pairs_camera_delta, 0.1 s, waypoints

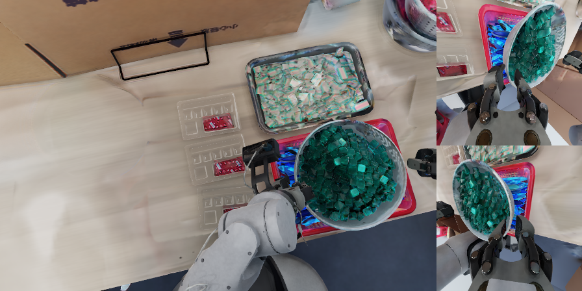R 414 36 782, -46 -6 88, 88 -11 46, 19. L 163 89 770, 42 -15 89, 84 -29 -45, 18. Camera 926, 0 -22 -98

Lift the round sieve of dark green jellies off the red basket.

R: position x=-13 y=-2 z=+20 rotation rx=+0.5 ry=-0.1 rz=+0.2 grip=+1 | L: position x=+8 y=-6 z=+19 rotation rx=-2.1 ry=+0.8 rz=+1.3 grip=+1
